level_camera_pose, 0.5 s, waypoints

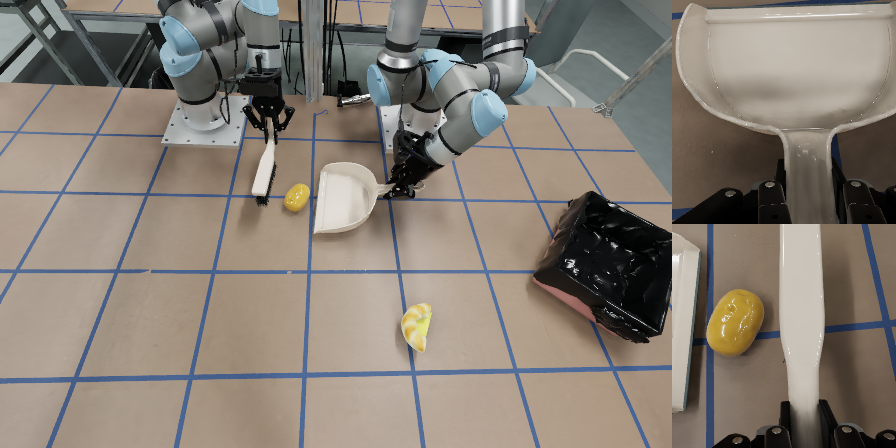R -146 568 596, 0 92 -39, -100 3 6, 22. L 179 614 464, -42 91 2, 6 0 100, 30. Camera 705, 5 86 50, 100 -6 0
R463642399500592461400503506022 L545653366458591502506500600030

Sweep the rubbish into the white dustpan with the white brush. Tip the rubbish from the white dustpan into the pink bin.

R464647399501592461400503505000 L545655366458591502505500600000
